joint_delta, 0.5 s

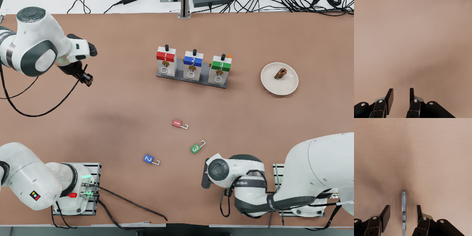R joints 81 6 8 -152 2 139 9, -10 -201 37, -7 -32 -94, 98 -21 0, 45. L joints -40 -28 24 -146 13 117 5, 379 426 266, -1 1 -100, -51 -86 0, 30. Camera -43 32 1043, 32 2 -95, 0 -100 -2

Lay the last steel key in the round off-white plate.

R501541497523482514504501 L500500500500500500500499
